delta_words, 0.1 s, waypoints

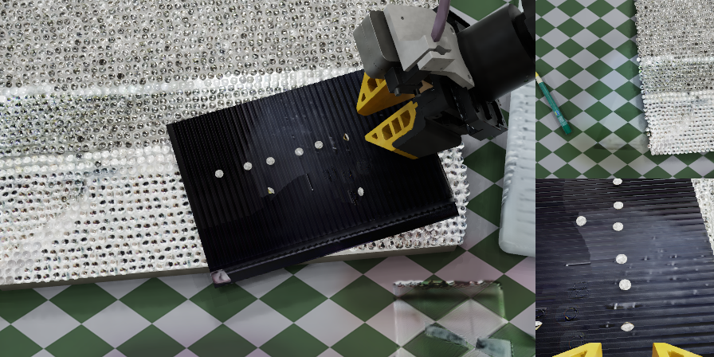R 76 663 320, -78 60 -19, -24 1 97, 21. L -273 400 260, -2 89 46, 100 1 2, 94. Camera 718, -1 93 38, 100 1 0

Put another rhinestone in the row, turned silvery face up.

R left 6 near 3 tipnear 1 tipleft 2 close 1 L right 0 tipaway 0
